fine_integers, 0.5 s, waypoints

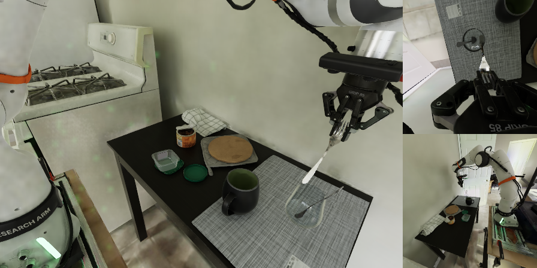R 608 -358 255, -8 0 -100, 18 98 -2, 24. Camera 88 -437 497, 57 63 -52, 75 -67 1
60831,-35756,25501,-2833,-30488,177,2358

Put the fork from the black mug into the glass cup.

60920,-38013,18566,-2752,-30874,-474,27
